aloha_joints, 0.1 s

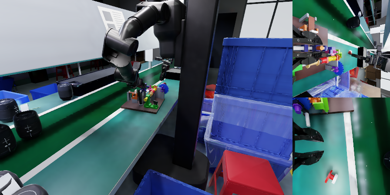R joints 12 -100 59 -134 -99 -5 -29, 146 -338 129, 22 11 -97, -7 -99 -12, 28. L joints -11 69 -73 -118 18 -7 -14, 167 45 166, 9 -86 -50, -99 -10 -1, 20. Camera -341 1039 533, 40 -83 -38, -90 -43 0
[-0.185, 1.199, -1.269, -2.066, 0.309, -0.115, -0.240, 0.19, 0.212, -1.743, 1.024, -2.344, -1.735, -0.089, -0.507, 0.26]

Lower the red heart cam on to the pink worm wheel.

[-0.185, 1.199, -1.269, -2.066, 0.309, -0.115, -0.240, 0.00, 0.150, -1.755, 0.924, -2.171, -2.060, 0.117, -0.436, 0.27]
